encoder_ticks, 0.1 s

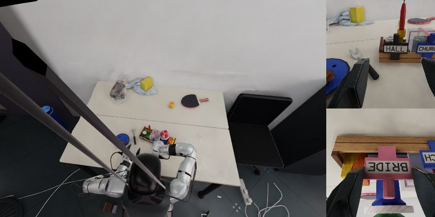R joints -100 -38 96 -14 -26 24 74, 309 -39 67, 47 -14 -87, 31 95 2, 53. L joints -12 61 -59 -11 -34 -41 39, 271 137 70, 96 -29 0, -28 -96 1, 62. Camera -119 -57 1012, 62 3 -79, 8 -100 3
916,1621,3141,1885,1748,2325,2892,53,1913,2738,1371,1921,1656,1587,2497,62

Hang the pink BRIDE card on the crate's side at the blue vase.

918,1620,3144,1907,1751,2305,2881,39,1913,2738,1371,1921,1656,1587,2497,61
